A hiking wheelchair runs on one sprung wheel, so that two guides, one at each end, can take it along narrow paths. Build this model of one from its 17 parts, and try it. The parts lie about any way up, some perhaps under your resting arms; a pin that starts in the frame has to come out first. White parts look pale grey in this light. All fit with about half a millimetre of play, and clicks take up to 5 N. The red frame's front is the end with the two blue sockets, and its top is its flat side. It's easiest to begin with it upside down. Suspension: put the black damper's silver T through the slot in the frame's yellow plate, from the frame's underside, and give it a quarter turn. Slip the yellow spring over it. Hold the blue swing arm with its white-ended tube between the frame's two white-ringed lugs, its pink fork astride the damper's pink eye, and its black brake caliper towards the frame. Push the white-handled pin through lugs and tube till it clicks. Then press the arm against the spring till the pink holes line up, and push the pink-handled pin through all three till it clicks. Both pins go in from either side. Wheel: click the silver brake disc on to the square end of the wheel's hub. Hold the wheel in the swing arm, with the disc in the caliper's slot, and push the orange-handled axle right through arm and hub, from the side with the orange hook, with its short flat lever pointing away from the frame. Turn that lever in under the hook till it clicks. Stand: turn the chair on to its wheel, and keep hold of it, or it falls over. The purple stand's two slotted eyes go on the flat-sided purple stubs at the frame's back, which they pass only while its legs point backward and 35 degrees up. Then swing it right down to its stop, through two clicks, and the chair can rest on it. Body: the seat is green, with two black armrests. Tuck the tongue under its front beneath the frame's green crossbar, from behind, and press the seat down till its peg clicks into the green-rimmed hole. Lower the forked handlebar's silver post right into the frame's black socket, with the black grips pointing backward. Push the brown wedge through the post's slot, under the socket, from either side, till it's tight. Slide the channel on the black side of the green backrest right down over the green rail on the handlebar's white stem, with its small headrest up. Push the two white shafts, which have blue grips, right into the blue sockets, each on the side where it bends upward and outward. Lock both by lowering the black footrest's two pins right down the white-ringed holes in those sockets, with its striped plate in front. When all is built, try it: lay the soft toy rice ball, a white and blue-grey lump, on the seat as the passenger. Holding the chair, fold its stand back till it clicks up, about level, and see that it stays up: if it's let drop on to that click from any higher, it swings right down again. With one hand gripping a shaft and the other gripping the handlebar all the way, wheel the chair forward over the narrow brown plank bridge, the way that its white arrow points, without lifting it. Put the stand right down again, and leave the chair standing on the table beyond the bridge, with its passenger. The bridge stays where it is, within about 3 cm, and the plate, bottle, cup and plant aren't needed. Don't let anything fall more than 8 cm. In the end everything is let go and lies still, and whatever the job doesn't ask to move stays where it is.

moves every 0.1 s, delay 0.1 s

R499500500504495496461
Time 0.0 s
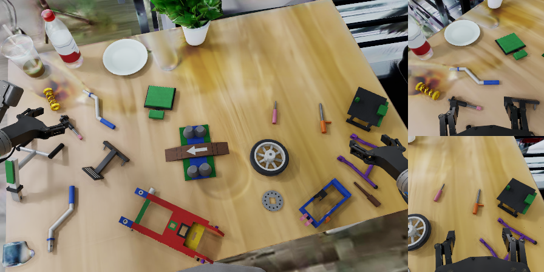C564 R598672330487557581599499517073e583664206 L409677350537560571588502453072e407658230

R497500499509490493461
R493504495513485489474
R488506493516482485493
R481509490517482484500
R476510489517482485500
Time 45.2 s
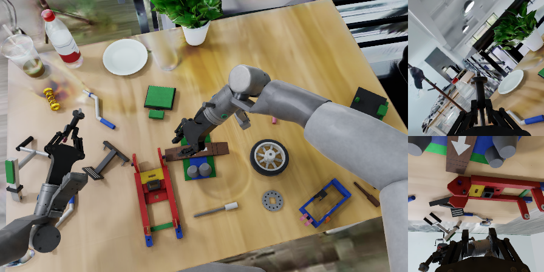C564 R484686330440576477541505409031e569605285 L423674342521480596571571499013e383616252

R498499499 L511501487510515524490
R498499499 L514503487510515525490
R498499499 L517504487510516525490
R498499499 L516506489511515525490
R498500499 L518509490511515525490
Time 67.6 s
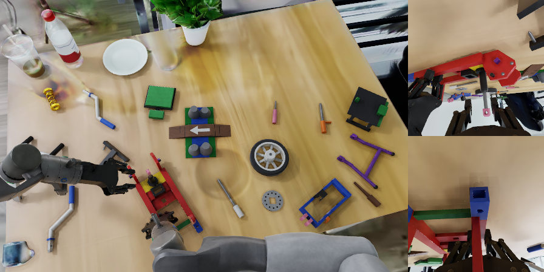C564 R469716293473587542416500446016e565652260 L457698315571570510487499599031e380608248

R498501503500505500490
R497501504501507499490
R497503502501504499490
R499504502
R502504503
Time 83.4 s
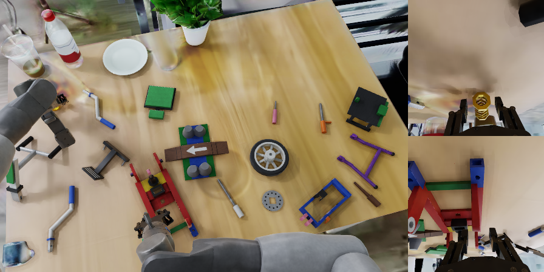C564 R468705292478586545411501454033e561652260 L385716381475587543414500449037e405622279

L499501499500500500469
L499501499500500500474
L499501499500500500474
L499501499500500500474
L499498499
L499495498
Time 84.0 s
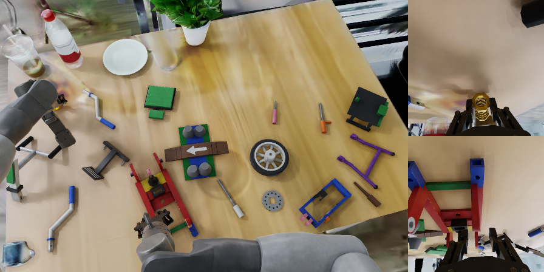C564 R468705292478586545411501454033e561652260 L385716381475586544414500449026e405622279

L499486499
L499479501
L499474502
L499473501
L500483501
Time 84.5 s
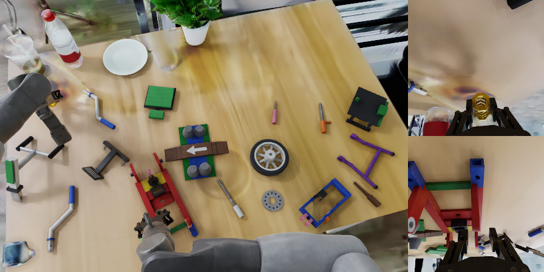C564 R468705292478586545411501454033e561652260 L385710380474586543414500449026e401619278

L500494501
hold
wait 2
L504495495498496496490
L509490491497493491490
L520482486497488483490
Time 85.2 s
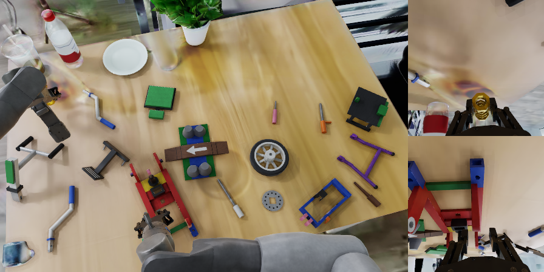C564 R468705292478586545411501454033e561652260 L387705379477589540416503445026e399617276

L528479478495483477490
L535476473495483476490
L539476470496484477490
L541478467496485478490
L542479466495486480490
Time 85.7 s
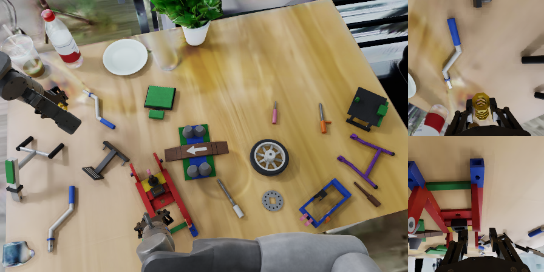C564 R468705292478586545411501454033e561652260 L404694364506596528443526422026e391613268

L543481466495487481490
L544481466496487481490
L543483465495487482490
L544484465495487482490
L545485465495487481490
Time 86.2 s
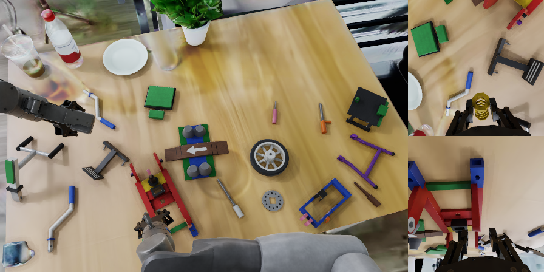C564 R468705292478586545411501454033e561652260 L427684346534591524477532408026e383608254

L544486465495487481490
L545487465495486480490
L546488465494485478490
L541492467494485478490
L537495470494485479490
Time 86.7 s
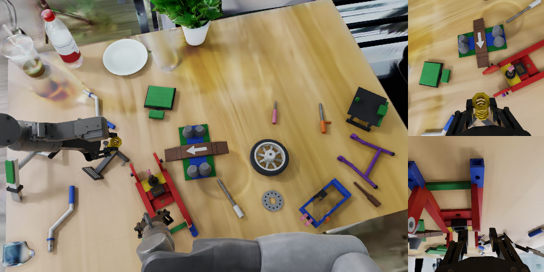C564 R468705292478586545411501454033e561652260 L452675329561574529516524404026e378602241

L530498476494487482490
L524500481494489484490
L517501487495490486490
L512502490496491488490
L510503494498495493490
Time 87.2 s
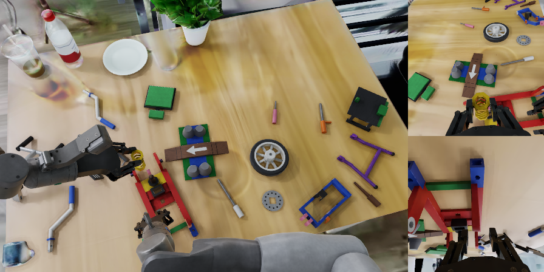C564 R468705292478586545411501454033e561652260 L465673320574555539543506410026e377598235

L509504495499498497490
L506502497
L503501498
hold
hold
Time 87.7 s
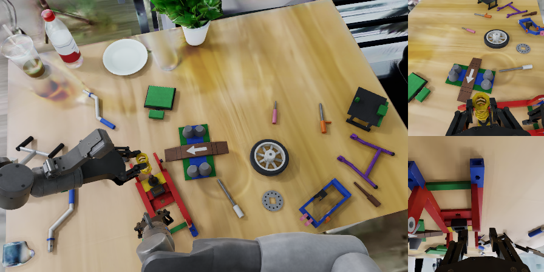C564 R468705292478586545411501454033e561652260 L467674319575552541546502411026e377598235

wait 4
L500503499
L500505500
L500506500
L499506500500501500490
L499507500
L499508500
L500508500
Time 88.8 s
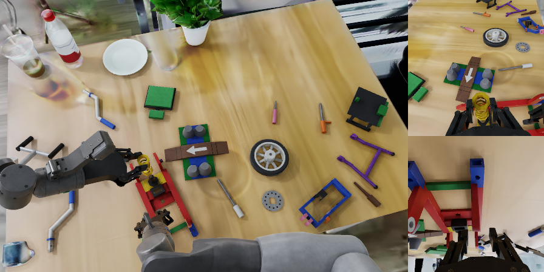C564 R468705292478586545411501454033e561652260 L467676319576552540546502411026e377599237

L500508500
L500512500
L499516499
L499519499
L499519499
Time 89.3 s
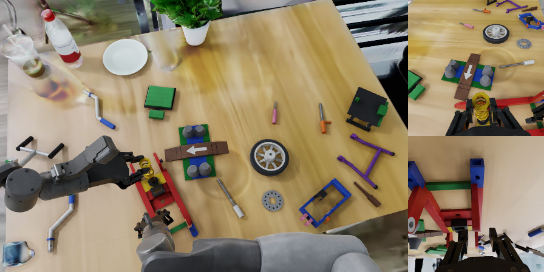C564 R468705292478586545411501454033e561652260 L467682319576552540545502411026e377602239

L500514499
L500509499
L500507500
L499507500
L499511500
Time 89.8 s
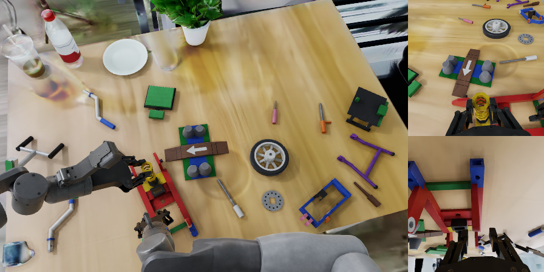C564 R468705292478586545411501454033e561652260 L468688319576552540545501411026e378605241

L499515500
L500513499
L500511499
L500509500
L499508500
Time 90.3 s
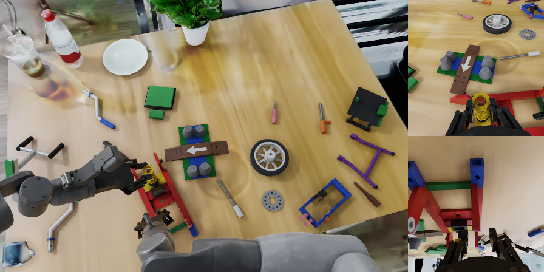C564 R468705292478586545411501454033e561652260 L468693319576552540545502411026e379608243

L499507500
L499507499
L500506499
L500505500
L500505500
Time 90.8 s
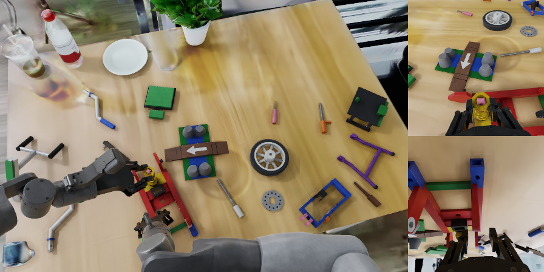C564 R468705292478586545411501454033e561652260 L467697319576552540546501411026e379609244

L499503500
hold
hold
hold
L500501499500500500519
L500501499500500500519
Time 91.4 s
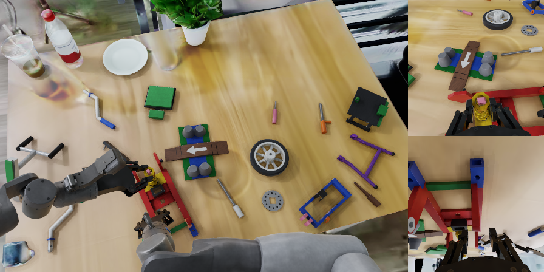C564 R468705292478586545411501454033e561652260 L467697319576552540546502411027e379610244

L500500500500500500515
hold
hold
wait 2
L496498498
L492495496
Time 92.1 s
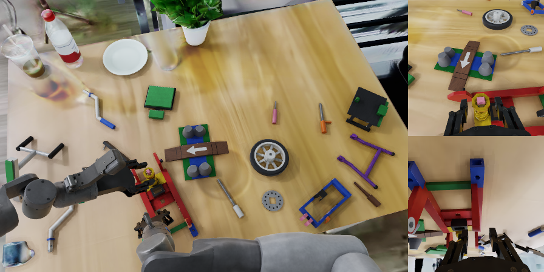C564 R468705292478586545411501454033e561652260 L467697319576552540545501411044e379609244

L485490492
L481487489
L481488489
L483489490
L491494494
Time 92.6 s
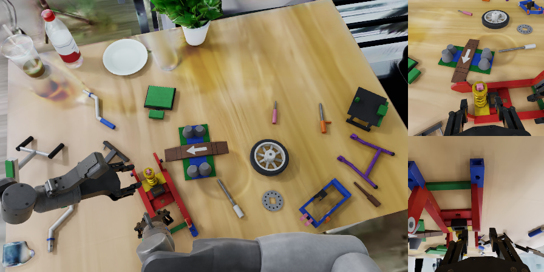C564 R468705292478586545411501454033e561652260 L459692315576552540545502411044e377603239

L497499498
hold
hold
hold
R507489502500500500486
R513479504500500500486
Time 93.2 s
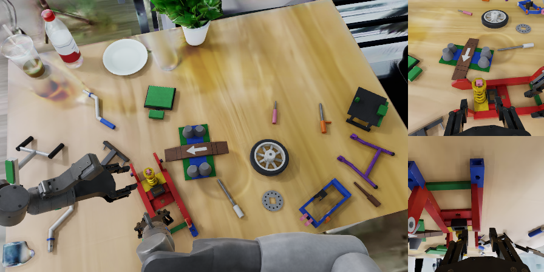C564 R468705290477587544411500454031e563650262 L458691314576552540545502411044e377601237

R532474521502503500491
R547480523499508500500
R556486522496517501500e540456521
R557489519494522501500
R559492518495521500500
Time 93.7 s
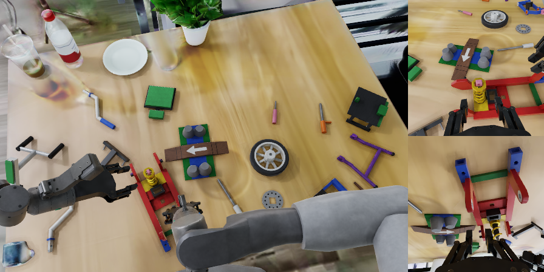C564 R489697297484590541404496472020e578630275 L458691314576552540545502411044e377601237

R559495514495520501500e543477495
R559497510495518501500
R559498509495517501500
R558499507494518502500e543479482
R559499506494518501500e541475480
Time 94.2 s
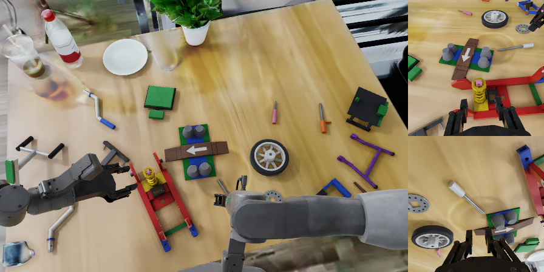C564 R519695301496594535401493507020e600619270 L458691314576552540545502411044e377601237

R561500506495517500500
R560502504495517501500
R560502503495518501500
R559503501494518501500e529480470
R559504500494520501500e525480471
